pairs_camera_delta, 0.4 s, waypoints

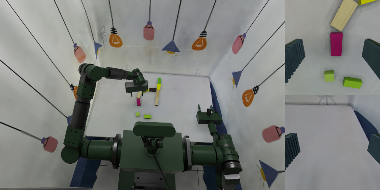R 468 90 1262, 5 -64 77, 100 5 -3, 86. L -41 -4 1270, 0 47 88, 99 -11 6, 74. Camera 1211, 0 -47 -88

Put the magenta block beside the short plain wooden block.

R: position x=+0 y=+0 z=+0 rotation rx=+0.1 ry=+0.0 rz=+0.0 | L: position x=-18 y=-58 z=-18 rotation rx=+0.2 ry=+0.7 rz=-0.6 grip=+6
